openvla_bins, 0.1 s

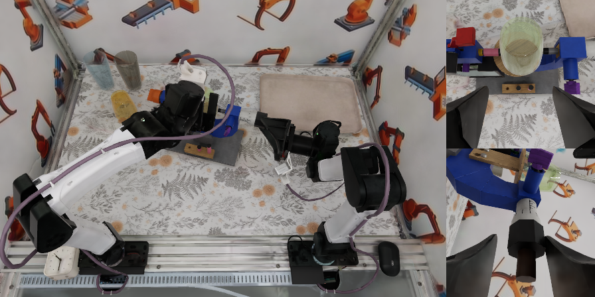R 121 -68 920, -97 -21 10, -5 -26 -97, 58. L -73 -99 833, 21 -47 86, 97 22 -11, 78. Camera 954, 2 -49 -87

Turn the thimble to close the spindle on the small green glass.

128 128 128 127 128 128 152 128 128 128 128 128 128 210
